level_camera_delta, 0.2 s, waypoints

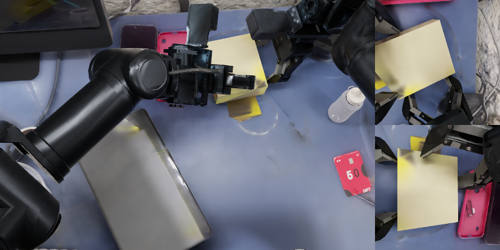R 166 841 387, -40 91 -9, -22 0 98, 81. L 89 823 337, 49 83 29, 87 -42 -26, 92. Camera 860, 0 96 28, 100 0 0

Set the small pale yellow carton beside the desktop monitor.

R508498505500500501499 L489497498500500499497
